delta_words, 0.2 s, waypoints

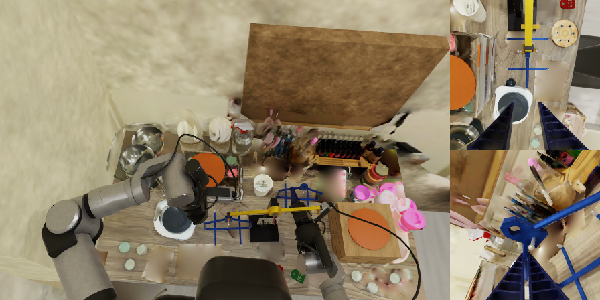R 286 1188 477, -12 12 99, 50 87 -4, 7. L -39 1025 333, 26 96 2, 6 0 -100, 35. Camera 1301, 2 88 48, 100 -2 0

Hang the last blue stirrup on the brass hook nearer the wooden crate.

R up 14 away 1 tipaway 1 close 7 L tipaway 0 open 1
